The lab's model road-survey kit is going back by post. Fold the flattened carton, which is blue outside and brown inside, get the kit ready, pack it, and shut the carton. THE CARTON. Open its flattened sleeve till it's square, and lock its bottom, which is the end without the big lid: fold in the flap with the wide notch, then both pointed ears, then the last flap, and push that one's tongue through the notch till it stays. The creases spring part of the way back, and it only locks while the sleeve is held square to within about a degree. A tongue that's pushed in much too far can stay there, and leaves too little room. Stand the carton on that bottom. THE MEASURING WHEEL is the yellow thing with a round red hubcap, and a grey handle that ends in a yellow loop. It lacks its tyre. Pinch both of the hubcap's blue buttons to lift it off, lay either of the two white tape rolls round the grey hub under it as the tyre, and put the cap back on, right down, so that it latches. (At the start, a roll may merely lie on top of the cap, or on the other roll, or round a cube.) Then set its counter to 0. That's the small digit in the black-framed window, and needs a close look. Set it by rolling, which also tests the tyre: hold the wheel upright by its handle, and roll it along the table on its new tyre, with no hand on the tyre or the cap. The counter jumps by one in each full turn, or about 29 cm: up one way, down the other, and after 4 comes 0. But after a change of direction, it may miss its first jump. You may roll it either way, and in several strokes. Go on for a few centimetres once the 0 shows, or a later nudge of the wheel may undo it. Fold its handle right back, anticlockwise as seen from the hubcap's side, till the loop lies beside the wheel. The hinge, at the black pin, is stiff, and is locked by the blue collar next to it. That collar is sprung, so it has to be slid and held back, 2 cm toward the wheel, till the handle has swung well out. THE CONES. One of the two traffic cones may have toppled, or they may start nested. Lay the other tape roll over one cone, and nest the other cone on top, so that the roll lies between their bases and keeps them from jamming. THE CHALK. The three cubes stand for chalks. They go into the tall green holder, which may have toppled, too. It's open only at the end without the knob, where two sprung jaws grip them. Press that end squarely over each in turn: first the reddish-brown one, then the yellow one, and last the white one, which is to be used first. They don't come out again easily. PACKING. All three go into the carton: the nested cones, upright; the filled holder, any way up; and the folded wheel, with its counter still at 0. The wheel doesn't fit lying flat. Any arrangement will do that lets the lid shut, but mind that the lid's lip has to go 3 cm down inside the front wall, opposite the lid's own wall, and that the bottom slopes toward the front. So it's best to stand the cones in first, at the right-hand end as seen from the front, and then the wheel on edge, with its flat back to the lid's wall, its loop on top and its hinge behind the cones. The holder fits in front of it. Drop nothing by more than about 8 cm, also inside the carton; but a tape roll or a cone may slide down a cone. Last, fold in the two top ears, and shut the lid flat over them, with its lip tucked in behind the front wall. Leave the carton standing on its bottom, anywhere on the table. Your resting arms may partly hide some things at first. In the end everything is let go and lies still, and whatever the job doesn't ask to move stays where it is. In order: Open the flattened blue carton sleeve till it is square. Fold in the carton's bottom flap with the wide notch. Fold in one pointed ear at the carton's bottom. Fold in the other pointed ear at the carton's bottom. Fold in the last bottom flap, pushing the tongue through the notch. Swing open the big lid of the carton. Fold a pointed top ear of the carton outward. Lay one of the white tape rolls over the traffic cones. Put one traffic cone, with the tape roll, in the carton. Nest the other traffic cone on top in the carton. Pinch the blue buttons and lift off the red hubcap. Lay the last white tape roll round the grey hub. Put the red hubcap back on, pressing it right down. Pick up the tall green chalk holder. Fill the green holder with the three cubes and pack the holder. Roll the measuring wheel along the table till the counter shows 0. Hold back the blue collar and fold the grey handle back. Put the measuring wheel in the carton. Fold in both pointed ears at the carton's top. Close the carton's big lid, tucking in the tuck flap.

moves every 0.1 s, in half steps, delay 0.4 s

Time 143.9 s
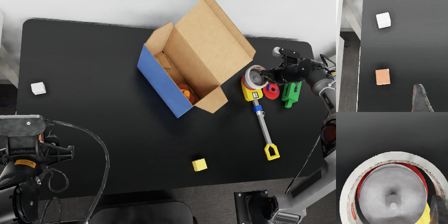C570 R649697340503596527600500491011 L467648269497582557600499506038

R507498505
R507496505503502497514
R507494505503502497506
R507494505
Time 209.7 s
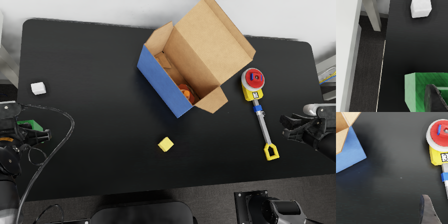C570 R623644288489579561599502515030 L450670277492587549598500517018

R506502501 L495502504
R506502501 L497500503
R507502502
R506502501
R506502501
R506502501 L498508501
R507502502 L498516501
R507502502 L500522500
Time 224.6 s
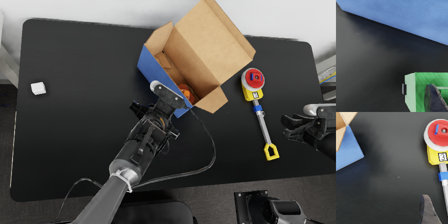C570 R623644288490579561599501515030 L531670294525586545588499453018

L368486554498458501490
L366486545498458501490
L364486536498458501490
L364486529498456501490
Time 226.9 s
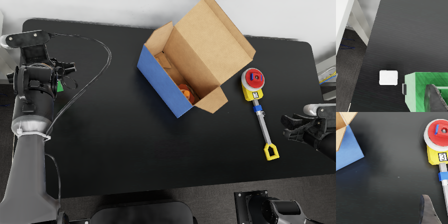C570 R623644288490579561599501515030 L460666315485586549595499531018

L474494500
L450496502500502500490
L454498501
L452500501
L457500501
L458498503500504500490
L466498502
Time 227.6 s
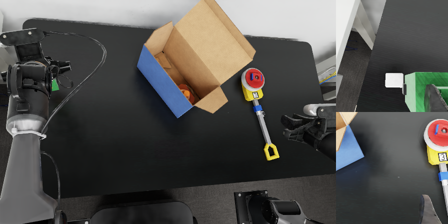C570 R623644288490579561599501515030 L456665315484586549595500530018

L480498501
L494500499
L500508500
L501516502
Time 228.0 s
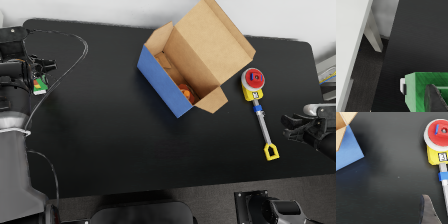C570 R623644288490579561599501515030 L448665315484586549596501529018

L500522500
L500518500
L501516502
L500516503
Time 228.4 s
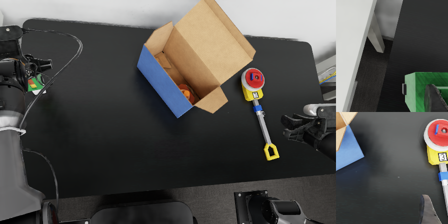C570 R623644288490579561599501515030 L447665315485586549596501529018

L500520503
L500520503
L501514502
L501508502
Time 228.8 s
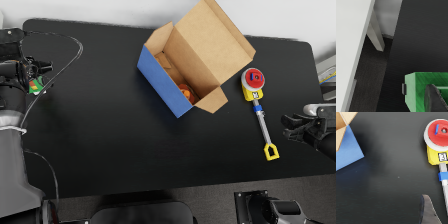C570 R623644288490579561599501515030 L447668315485586548596501529018

hold
hold
hold
hold
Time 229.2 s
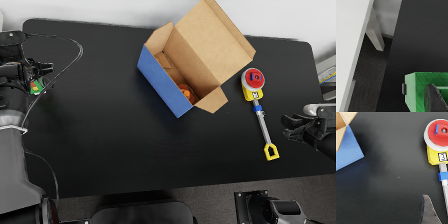C570 R623644288490579561599501515030 L447670315485586548596501528018

hold
hold
L498508501
L498516501
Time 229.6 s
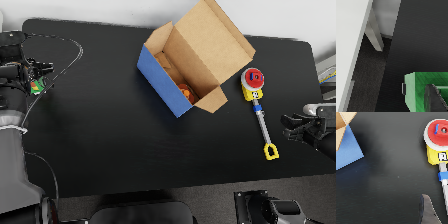C570 R623644288490579561599501515030 L447670315485586549596500529018

L498522501
L500524500
L500528497
L501534492496498498490
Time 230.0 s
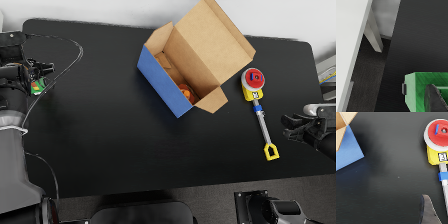C570 R623644288490579561599501515030 L447671316485586549596500528018

L501544486490498498490
L505554481486498496490
L505566475483500495490
L507576471479500494490
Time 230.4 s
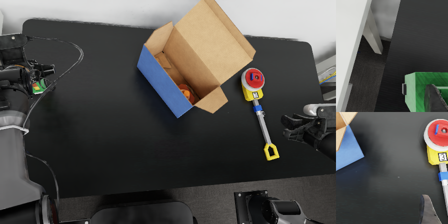C570 R623644288490579561599501515030 L447673316485585551596500528018

L509580467478500495490
L509578464478498495490
L511580460476498493490
L511590457474500493490
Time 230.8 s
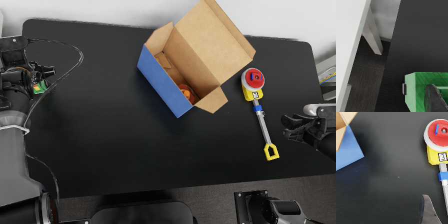C570 R623644288490579561599501515030 L447677316485585550596500528018

L511574460476500493490
L511572460476500493490
L511572460476500493490
L511572460476500493490
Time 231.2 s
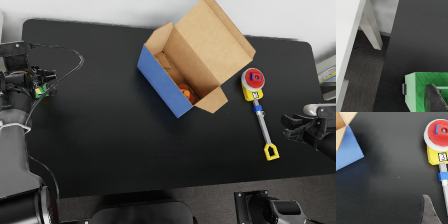C570 R623644288490579561599501515030 L447681315486586548596500529018

L509556470481500495490
L507540476485500497490
L506526482490500498490
L504512489494500499490
L503498497498500501490
L501484504501500502490
L500486503
L498488501
L498488501
L498490501
L500488503
L501490502
L501490502
L500490500
L500490500
L500490500
L500490500
L500490500
L498490501
L498490501
L498492501
L500494500
L498494501
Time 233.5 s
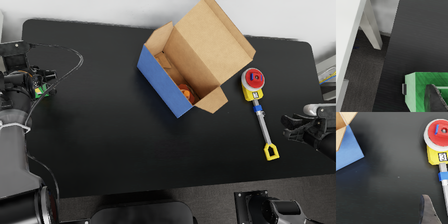C570 R623644288490579561599501515030 L447681315486587548596500529018

L501462502
L507428502503502500490
L541412515507514499490
L577414530510526497490
L608430538509538495490
L627440538509544492490
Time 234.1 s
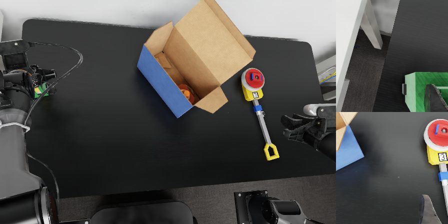C570 R623644288490579561599501515030 L447678315486587548596500529018

L633446533509548492490
L635446529509550492490
L636442521511548494490
L635438514512548493490
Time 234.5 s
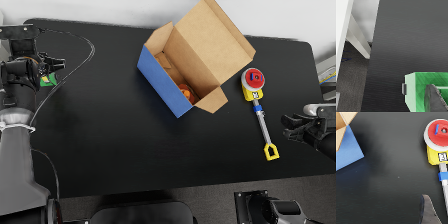C570 R623644288490579561599501515030 L457666320493584553599498517018

L630432504514546491490
L628424499515544490490
L626418493517542489490
L624414487517542489490
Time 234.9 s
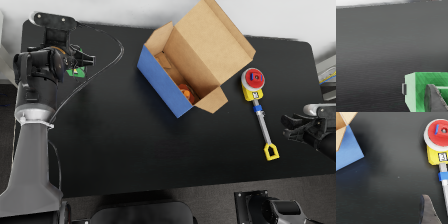C570 R623644288490579561599501515030 L478657325511582557599494490018

L624416481520544489490
L626418477520546489490
L632428478522550492490
L636438477523552494490
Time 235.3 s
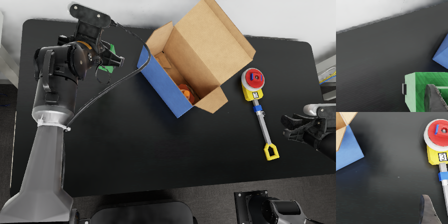C570 R623644288490579561599501515030 L497646326528576558594491467018

L643454479526556497490
L645470482527558498490
L602488489518540500490
L556500496510522500490
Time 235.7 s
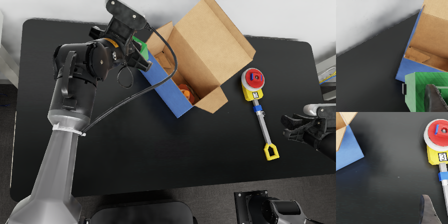C570 R623644288490579561599501515030 L517635323546569557582492444018

L520502502503506497490
L508498504
L505498506
L505498506
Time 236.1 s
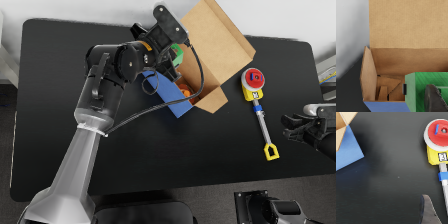C570 R623644288490579561599501515030 L536630320560562550563501423018

L505498506
L505498506
L505498506
L505498506
L504498505
L503498503
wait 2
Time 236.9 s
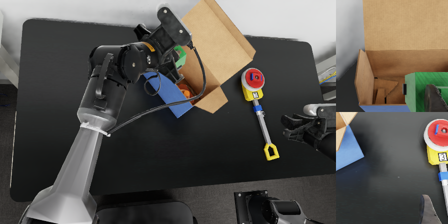C570 R623644288490579561599501515030 L537630320561562549562501422018

hold
L518520516497500505490
L537540529492498509490
L533538525492498509490
L530554517489498512490
L524564517487498516490
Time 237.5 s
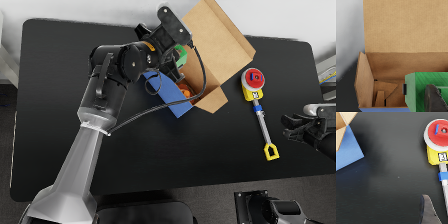C570 R623644288490579561599501515030 L538630321562561550562501422018

L523576515485498520490
L520588512482500522490
L515594506484500521490
L511592504484500518490
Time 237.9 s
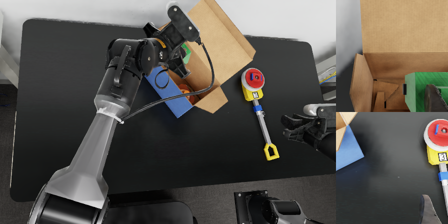C570 R623644288490579561599501515030 L543637325559565548563501422018

L508590501487500516490
L507588502489500514490
L504582502492500512490
L504576502493498511490
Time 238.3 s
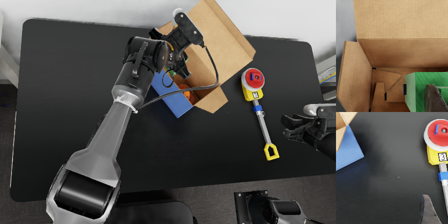C570 R623644288490579561599501515030 L546650328551574543563501422018

L502564499495498509490
L502552496495500509490
L501542492496500508490
L501536489495500507490
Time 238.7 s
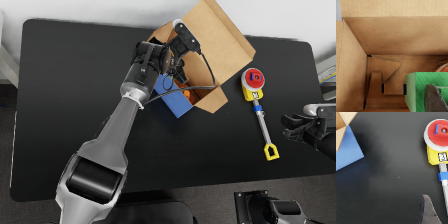C570 R623644288490579561599501515030 L547664329547580538563500422018

L501530489495500507490
L500526487497500505490
L500524484497500505490
L500524484498500507490
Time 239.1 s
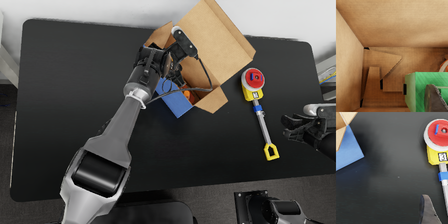C570 R623644288490579561599501515030 L548671329544582536563500422018

L500520482498500507490
L499520480495500507490
L496516480492500506490
L493514482492500506490
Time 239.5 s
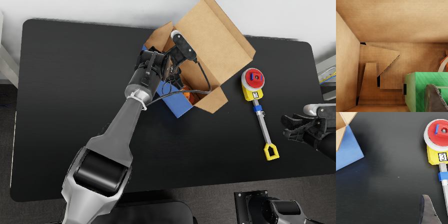C570 R623644288490579561599501515030 L548675328543583535563500423018

L493514482494502505490
L493514482494502505490
L493514482495502507490
L495514484495502507490
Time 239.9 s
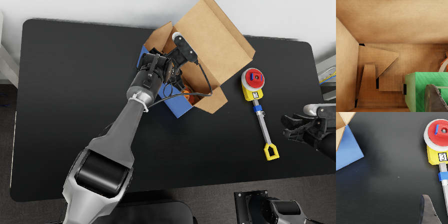C570 R623644288490579561599501515030 L549676328543583536564501423018

L495512484495502507490
L495512484494502505490
L495512484494502505490
L495512484495502507490
